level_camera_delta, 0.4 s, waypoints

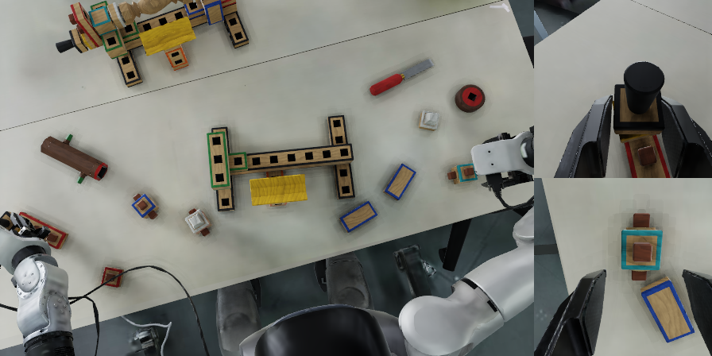R 384 776 150, -26 96 -4, -16 -1 99, 51. L -447 764 53, -66 52 54, 63 -2 78, 31. Camera 834, 0 99 17, 100 0 0

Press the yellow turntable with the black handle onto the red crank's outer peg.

R500500500500500500499 L499506506501498503469
